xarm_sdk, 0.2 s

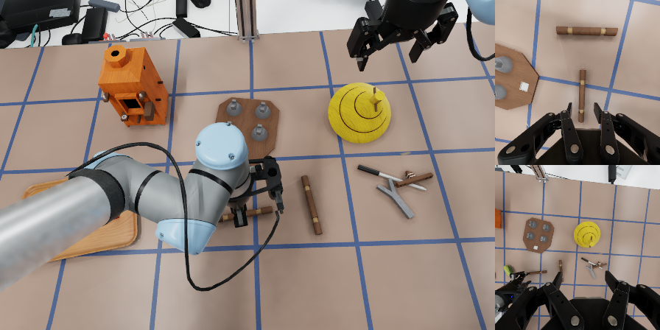R 558 -250 355, 7 -5 -100, 8 -100 5, 88. L 395 33 76, 1 0 -100, -99 -16 0, 50. Camera 166 -19 798, 42 4 -91, -3 -100 -5
right.set_servo_cartesian([558.5, -249.8, 354.7, 177.1, -3.5, 4.8])
right.set_gripper_position(850)
left.set_servo_cartesian([394.5, 33.2, 76.1, -179.7, -0.3, -80.8])
left.set_gripper_position(483)

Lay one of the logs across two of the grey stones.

left.set_servo_cartesian([392.5, 30.9, 72.0, -179.9, -0.2, -81.4])
